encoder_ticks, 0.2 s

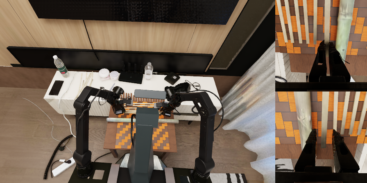R joints 28 104 -74 25 3 -65, 337 -125 88, 0 38 -93, 100 1 1, 22. L joints -25 100 -67 21 -8 64, 327 144 86, 3 -37 -93, -100 -7 0, 7. Camera -147 26 1049, 56 3 -83, 6 -100 1
2369,3226,1211,2334,2082,1310,22,1759,3182,1282,2291,1957,2772,7

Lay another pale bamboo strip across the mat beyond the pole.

2365,3230,1213,2331,2088,1308,22,1759,3182,1282,2291,1957,2772,0
